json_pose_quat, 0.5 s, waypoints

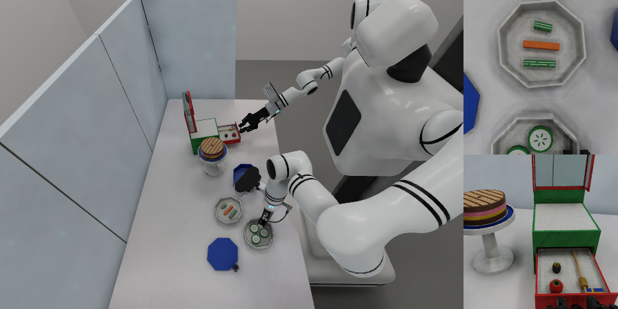R 332 -270 73, 80 19 -57, 23 -97 0, 28. L 258 149 23, 1 0 -100, -58 -81 -1, 14. Camera 375 431 730, 0 -64 -77, -100 -1 0
{"right": {"position": [0.332, -0.270, 0.073], "rotation": [0.053, -0.879, -0.105, -0.462], "gripper": 0.028}, "left": {"position": [0.258, 0.149, 0.023], "rotation": [0.002, -0.952, 0.305, -0.002], "gripper": 0.014}}

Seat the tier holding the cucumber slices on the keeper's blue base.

{"right": {"position": [0.337, -0.262, 0.090], "rotation": [0.045, -0.908, -0.107, -0.403], "gripper": 0.029}, "left": {"position": [0.258, 0.148, 0.021], "rotation": [0.002, -0.953, 0.304, -0.002]}}
